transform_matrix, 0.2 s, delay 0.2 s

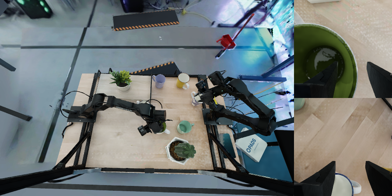R 86 -317 187, 5 46 -89, 76 55 33, 36. L -112 -26 77, -38 -23 -90, -55 83 2, 35. Camera -253 20 932, 41 0 -91, 2 -100 0
right matrix: -0.643 0.764 0.052 0.086 0.694 0.553 0.460 -0.317 0.323 0.332 -0.886 0.187; gripper: 0.036
left matrix: -0.743 -0.550 -0.380 -0.112 -0.500 0.835 -0.230 -0.026 0.444 0.019 -0.896 0.077; gripper: 0.035

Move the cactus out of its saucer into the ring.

right matrix: -0.591 0.806 -0.028 0.043 0.658 0.502 0.561 -0.301 0.467 0.313 -0.827 0.188; gripper: 0.046
left matrix: -0.747 -0.554 -0.368 -0.095 -0.504 0.832 -0.231 -0.011 0.435 0.013 -0.901 0.118; gripper: 0.036
